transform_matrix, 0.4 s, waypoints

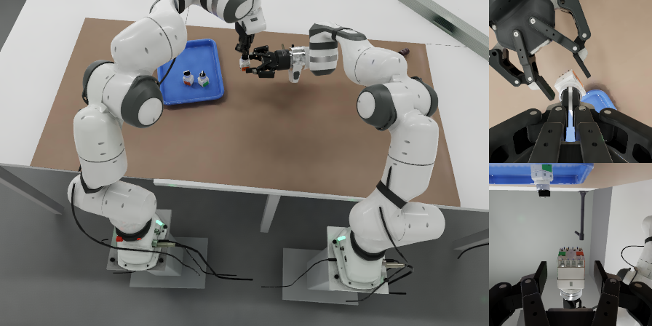R 583 62 161, -24 97 0, -97 -24 0, 60. L 580 66 217, 0 0 -100, -94 33 0, 6. Camera -283 16 1114, 43 2 -90, 8 -100 2
right matrix: -0.001 -0.971 -0.240 0.583 0.003 -0.240 0.971 0.062 -1.000 0.000 0.003 0.161; gripper: 0.060
left matrix: -0.335 -0.942 0.002 0.580 -0.942 0.335 0.000 0.066 -0.001 -0.001 -1.000 0.217; gripper: 0.006

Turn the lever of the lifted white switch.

right matrix: -0.001 -0.969 -0.247 0.597 -0.005 -0.247 0.969 0.001 -1.000 0.002 -0.004 0.165
left matrix: -0.336 -0.942 0.003 0.588 -0.942 0.336 0.005 0.085 -0.006 -0.001 -1.000 0.220; gripper: 0.000
